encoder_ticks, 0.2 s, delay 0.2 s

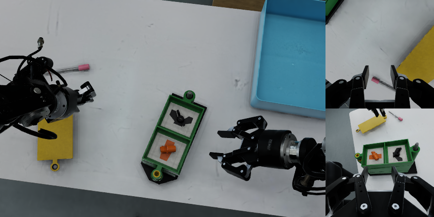R joints 101 -54 -36 103 88 -5 -32, 314 -111 218, 8 72 -68, 94 -29 -19, 52. L joints -106 33 51 -91 -18 -3 21, 399 230 116, 26 -15 -95, -59 76 -28, 44. Camera 174 -2 1019, 25 3 -97, 11 -99 0
3198,1433,1636,3217,3050,1986,1688,52,839,2421,2623,1011,1843,2011,2288,44

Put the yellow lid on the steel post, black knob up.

3198,1433,1636,3217,3050,1986,1688,52,868,2400,2672,1071,1980,1970,2245,45
